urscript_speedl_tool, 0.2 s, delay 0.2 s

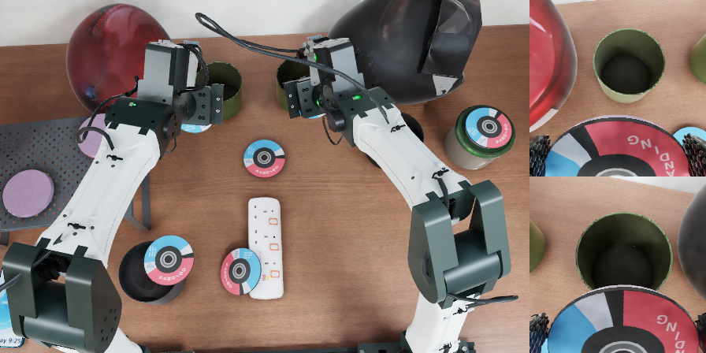R 86 754 476, -19 74 65, 96 0 29, 88. L -143 706 427, 8 78 63, 99 -2 -10, 87. Camera 909, -1 93 36, 100 1 0

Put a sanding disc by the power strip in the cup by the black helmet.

speedl(in_tool([0.001, 0.004, 0.002, 0.00, 0.00, 0.00]), a=5) # right
rq_move(53) # right
speedl(in_tool([0.016, 0.017, 0.046, -0.01, 0.09, 0.00]), a=5) # left
rq_move(53) # left
